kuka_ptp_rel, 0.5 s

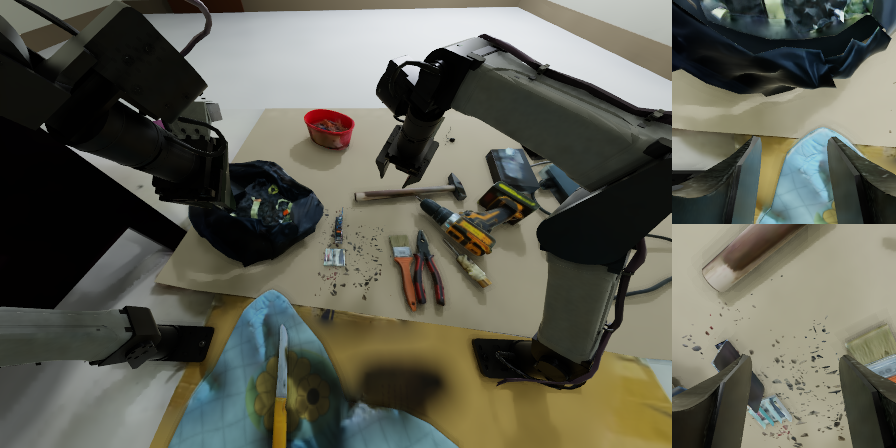R joints 36 127 132 -80 16 65, 384 -134 158, 35 -8 -93, -48 -87 -10, 57. L joints -43 85 96 -81 -18 -39, 228 229 242, 46 1 -89, -1 -100 -1, 42. Camera 15 -2 510, 53 4 -85, 4 -100 -2

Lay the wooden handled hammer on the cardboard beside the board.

R: PTP_REL {A1 -9.12, A2 -1.90, A3 -2.79, A4 -0.77, A5 -1.55, A6 4.48}
R: GRIP(57.0)
L: PTP_REL {A1 0.00, A2 0.00, A3 0.00, A4 0.06, A5 0.00, A6 0.00}
L: GRIP(42.2)
